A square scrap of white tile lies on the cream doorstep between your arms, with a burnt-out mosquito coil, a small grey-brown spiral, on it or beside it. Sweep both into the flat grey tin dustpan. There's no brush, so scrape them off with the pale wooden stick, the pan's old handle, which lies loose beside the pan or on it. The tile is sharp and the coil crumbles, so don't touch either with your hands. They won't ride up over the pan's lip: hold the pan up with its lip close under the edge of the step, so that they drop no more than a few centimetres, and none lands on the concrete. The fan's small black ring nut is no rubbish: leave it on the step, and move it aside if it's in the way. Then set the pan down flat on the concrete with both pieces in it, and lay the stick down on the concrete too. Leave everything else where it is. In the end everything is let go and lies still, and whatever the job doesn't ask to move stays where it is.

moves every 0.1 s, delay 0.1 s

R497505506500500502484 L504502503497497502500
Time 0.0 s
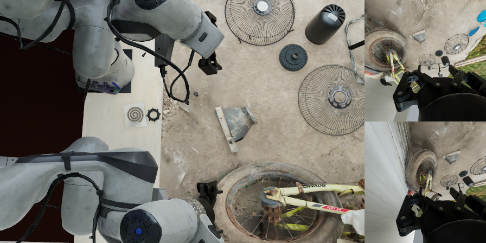C581 R525721230548588500501499600088e376678247 L526722332546589500501500600089e377677351

R493510512500500504484 L508503506495494504500
R484524530499499509485 L519508515488486509500
R477535546499499513500 L529511521482479514500
R471545560500500515500 L539512526478473519500
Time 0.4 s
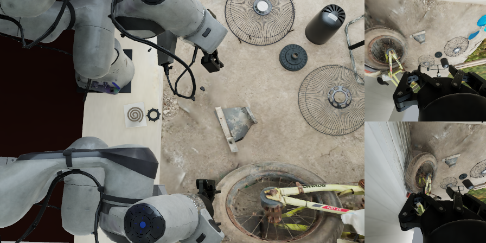C581 R523725234543590500500500600072e376678247 L527724335543590498494505600089e380674350

R467549567500500517500 L546513528476469522500
R464551568500500517500 L550513529477468525500
R463551568500500518500 L552513528478467526500
R464552568501500519500 L552513527480467527500
